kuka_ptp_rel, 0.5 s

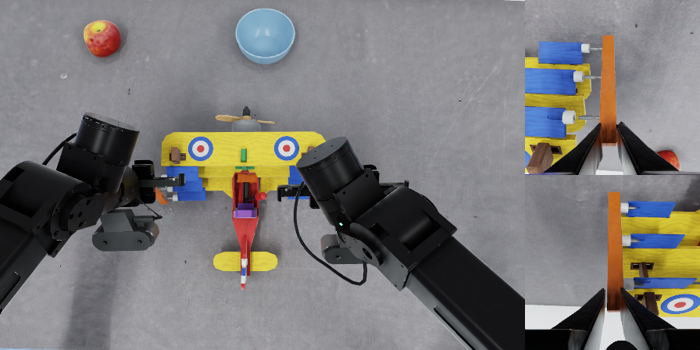R joints 38 91 75 -44 21 -150, 353 -113 169, 56 0 -83, -3 100 -2, 12. L joints -22 89 73 -50 -7 158, 351 181 151, 41 -6 -91, -2 100 -7, 13. Camera 145 -8 766, 32 0 -95, 1 -100 0

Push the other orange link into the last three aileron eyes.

R: GRIP(0.0)
L: PTP_REL {A1 -0.50, A2 0.31, A3 0.55, A4 -0.34, A5 -0.24, A6 -0.46}
L: GRIP(0.5)
